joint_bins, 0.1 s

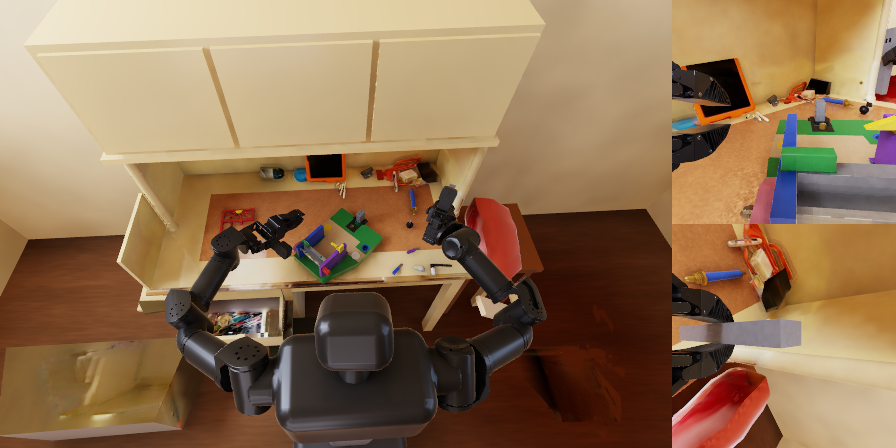R joints 135 -124 -138 -102 -96 22 -68, 620 -397 158, 76 -41 -51, -48 -88 -1, 22. L joints -56 49 -60 -75 -27 -26 -11, 635 147 115, 64 -69 -34, -24 25 -94, 21. Camera -165 36 1249, 55 -2 -83, -5 -100 -1

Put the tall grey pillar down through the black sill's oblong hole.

127 128 128 127 127 129 127 0 128 128 128 128 128 128 128 60
